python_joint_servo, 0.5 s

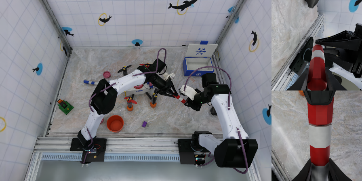R joints 0 63 53 -68 -22 -58, 200 -246 151, 20 36 -91, 87 -50 0, 20. L joints -49 126 106 -35 60 -44, 236 -179 178, -45 -79 -42, -12 -41 91, 19. Camera -172 14 950, 49 2 -87, 1 -100 -2
right.servo_j([-0.009, 1.092, 0.930, -1.192, -0.385, -1.020])
right.gripper.move(0.020)
left.servo_j([-0.859, 2.207, 1.857, -0.610, 1.043, -0.771])
left.gripper.move(0.019)

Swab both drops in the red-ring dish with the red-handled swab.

right.servo_j([-0.004, 1.091, 0.929, -1.189, -0.386, -1.019])
right.gripper.move(0.000)
left.servo_j([-0.798, 2.180, 1.886, -0.759, 1.075, -0.667])
left.gripper.move(0.000)
